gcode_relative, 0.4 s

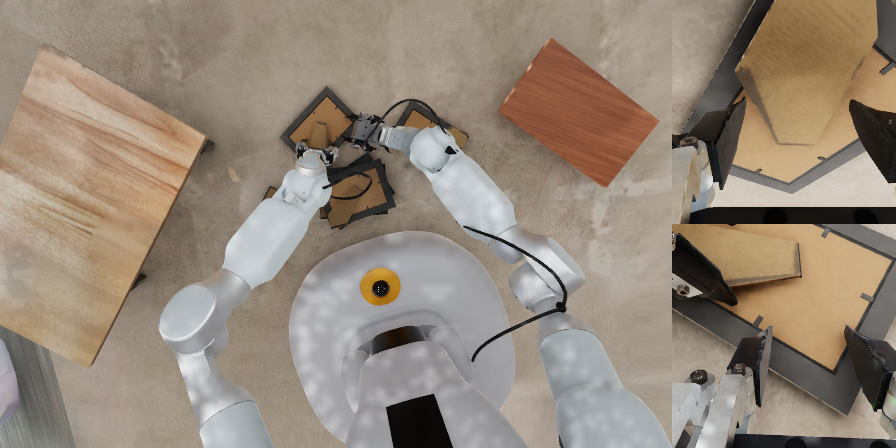R 490 -37 25, 38 58 -72, 84 -54 2, 47. L 473 43 26, 30 -15 -94, 45 89 0, 66. Camera 467 -19 1162, -20 8 -98, -31 -95 -1

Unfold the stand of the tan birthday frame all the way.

T1 G91 G1 X-0.2 Y0.0 Z-0.7 A0.0 B0.0 C0.0 S46.3
T2 G91 G1 X-0.2 Y0.2 Z0.5 A0.0 B0.0 C0.0 S61.7
